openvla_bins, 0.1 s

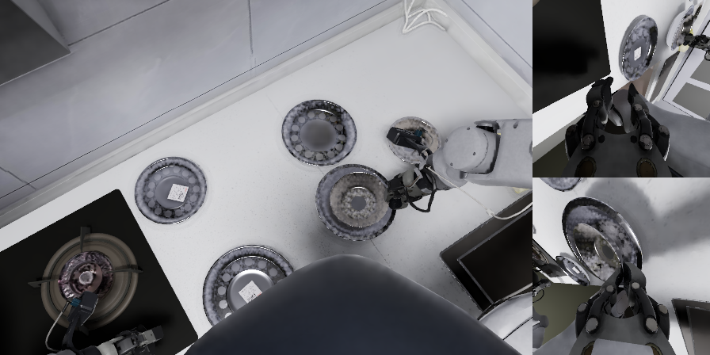R 269 44 920, -42 35 84, 91 14 40, 2. L -211 296 771, 61 -8 79, 60 -61 -52, 23. Camera 938, 0 -38 -93

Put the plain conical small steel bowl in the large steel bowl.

128 129 130 128 128 128 0 128 128 128 128 128 128 51
